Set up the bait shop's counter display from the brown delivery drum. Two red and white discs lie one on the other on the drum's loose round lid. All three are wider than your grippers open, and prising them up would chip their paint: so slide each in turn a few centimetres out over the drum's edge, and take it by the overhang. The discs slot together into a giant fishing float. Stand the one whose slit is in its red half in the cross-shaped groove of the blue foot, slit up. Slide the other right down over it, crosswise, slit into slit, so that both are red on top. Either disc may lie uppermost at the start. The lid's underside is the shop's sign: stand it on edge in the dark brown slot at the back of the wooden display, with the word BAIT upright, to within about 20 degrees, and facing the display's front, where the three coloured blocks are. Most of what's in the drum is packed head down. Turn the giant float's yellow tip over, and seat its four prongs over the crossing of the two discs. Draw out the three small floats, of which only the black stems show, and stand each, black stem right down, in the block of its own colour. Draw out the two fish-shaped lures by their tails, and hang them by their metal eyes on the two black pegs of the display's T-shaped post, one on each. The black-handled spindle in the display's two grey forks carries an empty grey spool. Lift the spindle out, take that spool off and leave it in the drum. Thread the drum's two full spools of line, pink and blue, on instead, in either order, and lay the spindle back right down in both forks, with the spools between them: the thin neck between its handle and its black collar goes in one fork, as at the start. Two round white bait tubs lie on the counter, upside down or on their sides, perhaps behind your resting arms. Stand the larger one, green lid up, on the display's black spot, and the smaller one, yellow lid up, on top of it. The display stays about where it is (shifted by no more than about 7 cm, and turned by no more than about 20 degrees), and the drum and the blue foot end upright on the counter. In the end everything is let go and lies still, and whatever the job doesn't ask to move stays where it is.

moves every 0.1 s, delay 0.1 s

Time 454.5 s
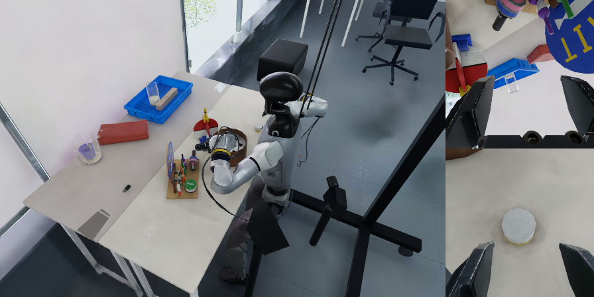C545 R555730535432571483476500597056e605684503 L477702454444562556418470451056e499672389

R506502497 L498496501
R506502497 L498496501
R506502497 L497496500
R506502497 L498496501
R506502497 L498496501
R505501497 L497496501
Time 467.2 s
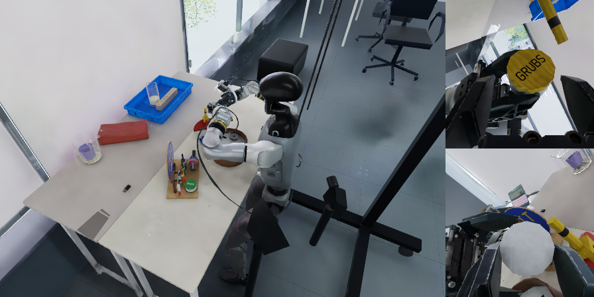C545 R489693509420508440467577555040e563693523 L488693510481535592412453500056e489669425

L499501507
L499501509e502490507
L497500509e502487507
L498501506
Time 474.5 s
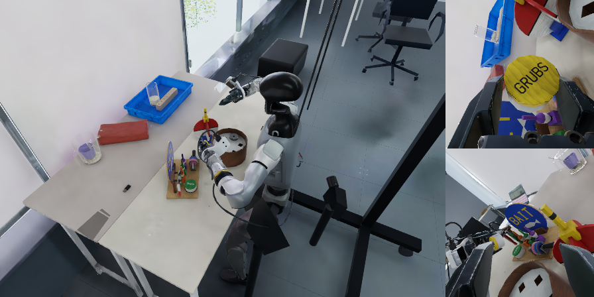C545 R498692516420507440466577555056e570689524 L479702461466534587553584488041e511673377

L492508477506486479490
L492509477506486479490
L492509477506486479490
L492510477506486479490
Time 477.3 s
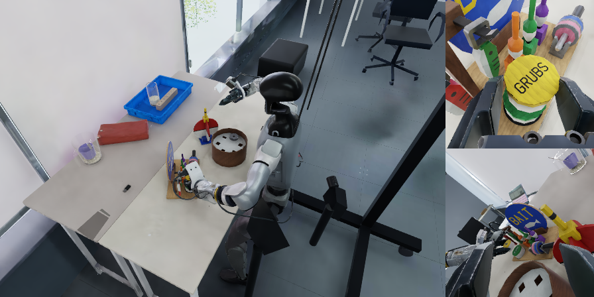C545 R498692516420508440466577555056e570689524 L463722435454554570585504553041e515672375

L502505496
L502505497
L503505497
L503505497
L503505497
L502505496
L502505496
L502505496
L503505497
L503505497
L503504497
L502504497
L502504496
L502505496
L502504497
L502504497
L503504497
L502504497
L502504497
L502505497
L503504497
L503504497
L503504497
L502505497
L502505497
L502503497
L502503498
L502503498
L501502498
L502502499
L502502499
L501502498
L501503498
L501502498
L501502499
L502502499
L501502498
L501502499
L501503498
L501502499
L502502499
L502502499
L501502499
L501503498
L501503498
L502502499
L502502499
L502502499
L501503498
L501502498
L501502498
L501502499
L501502498
L501502498
L501502499
L501502499
L502502499
L502502499
L501502499
L501502498
L501503498
L501502499
L501502498
L502502499
L502502499
L501502499
L501502498
L501502498
L501502499
L501502498
L501502498
L501502499
L501502499
L501502499
L501505499
L501507499
L501508500
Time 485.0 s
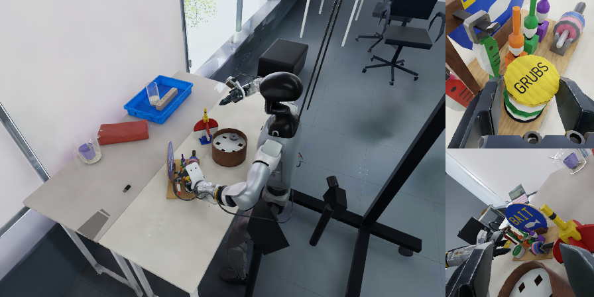C545 R498692516420508440466577555056e570689524 L464724435454554570585503553041e515673375

L501508500
L501508500
L501508500
L501508499
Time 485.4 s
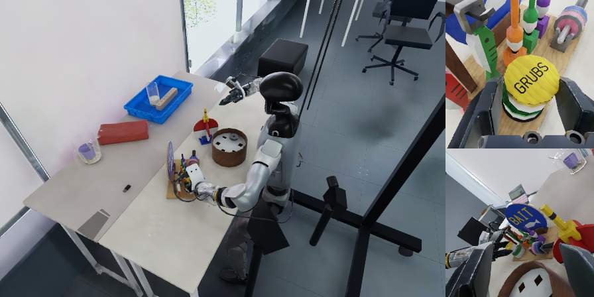C545 R498692516420508440466577555056e570689524 L464726435454555570585503553041e514675375

L501507499
L501507499
L501507499
L501508499
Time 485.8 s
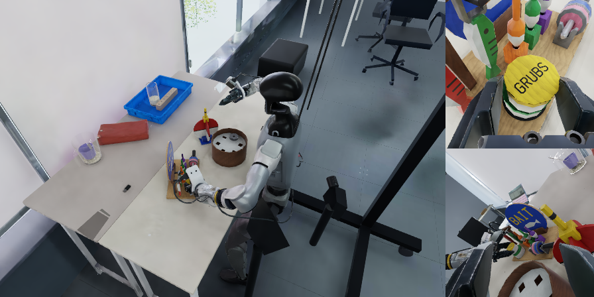C545 R498692516420508440466577555056e570689524 L463728435454555570585504553041e514677376

L501507499
L502507499
L503506499
L500500500500500500490
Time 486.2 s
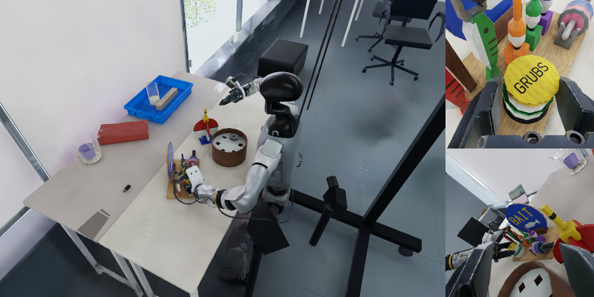C545 R498692516420508440466577555056e570689524 L463728435453553571585504553041e514678376

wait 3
L500501499500500500514
L500501499500500500509
L500501500500500500507
hold
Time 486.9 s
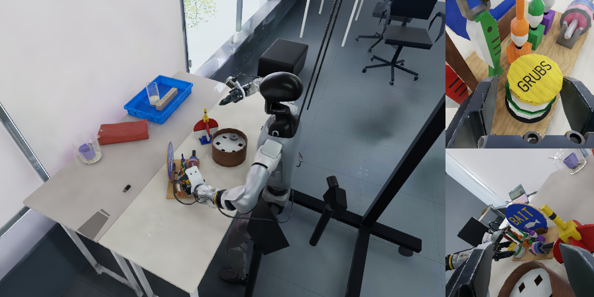C545 R498692516420508440466577555056e570689524 L462728434453553570584505554049e514677376

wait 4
L504497495
L507493490
L512485484
L513479482
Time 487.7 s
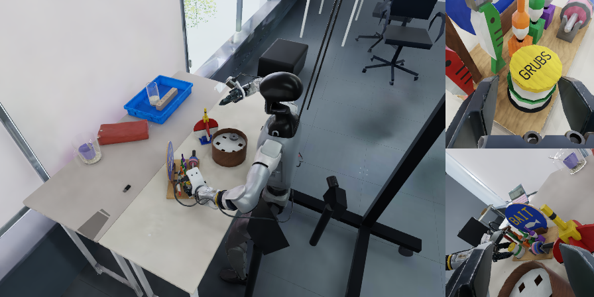C545 R498692516420508440466577555056e570689524 L465727431453555569585506553049e515674375

L511472499503505499500
L509468517504510498500
L507467537504515497500
L505468544502517497500
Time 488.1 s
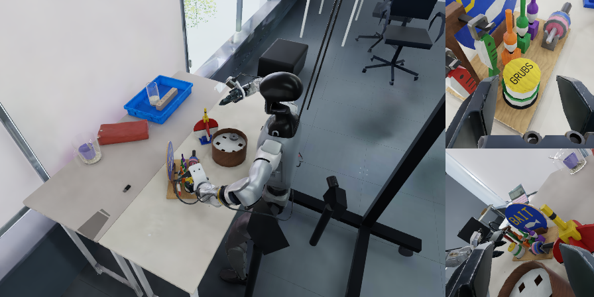C545 R498692516420508440466577555056e570689524 L468716434461553575590504544049e516667375

L507464545500518497500
L510461538498518498500
L514455527496515498500
L517451520496513498500
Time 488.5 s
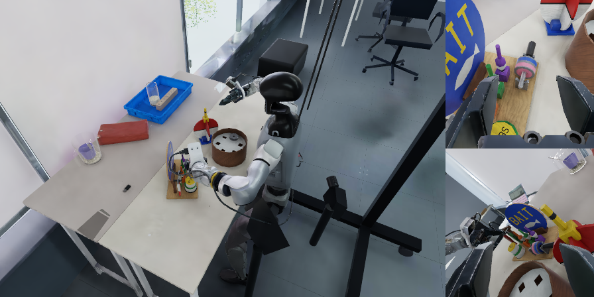C545 R498692516420508440466577555056e570689524 L470701450478552582597504523049e513666377

L522447508497510498500
L525447500498507498500
L518466497500504498500
L510484500501502498500
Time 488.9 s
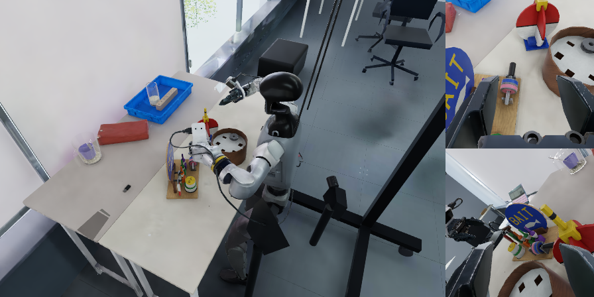C545 R498692516420508440466577555056e570689524 L477684451487555582599505513049e514661378

L503497501
L501498500
L500497500
L500497500
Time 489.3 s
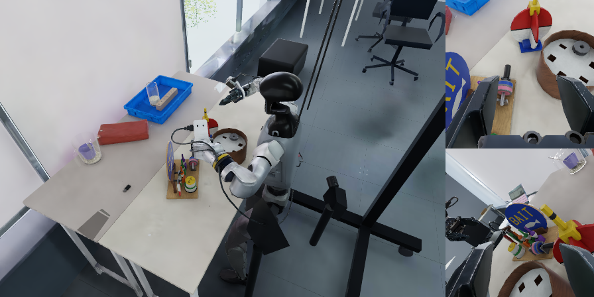C545 R498692516420508440466577555056e570689524 L478684451488556582599504512049e515660378

L500498500
L500497501
L500497501
L500498501
L500498501
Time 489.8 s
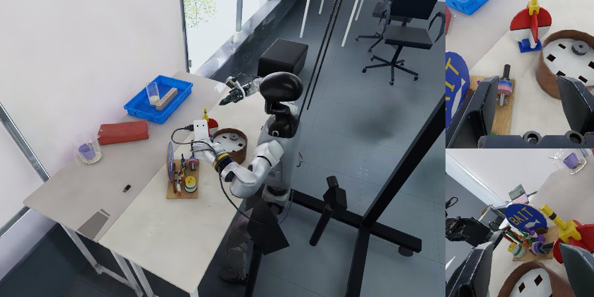C545 R498692516420508440466577555056e570689524 L478684451488556582599504512049e515660378

L500497501
L500497500
L500497500
L500497501
L499498501
L499498501
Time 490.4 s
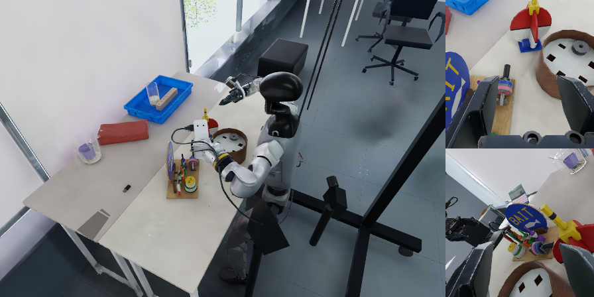C545 R498692516420508440466577555056e570689524 L478684451488556582599504512049e515660378

L500498501
L499498500
L499498500
L499498500
L499498500
L499498500
L499498500
L499498500
L499498500
L499498500
L499498500
L499498500
L499498500
L499498500
hold
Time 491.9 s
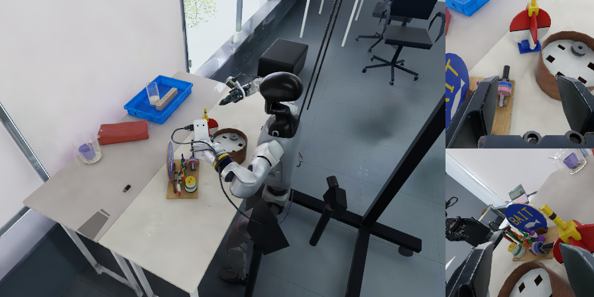C545 R498692516420508440466577555056e570689524 L478683452488555583599503512049e515660378

hold
hold
hold
hold
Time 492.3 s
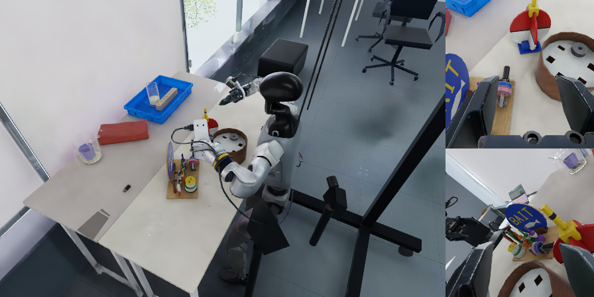C545 R498692516420508440466577555056e570689524 L478683452488555583599503512049e515660378

done
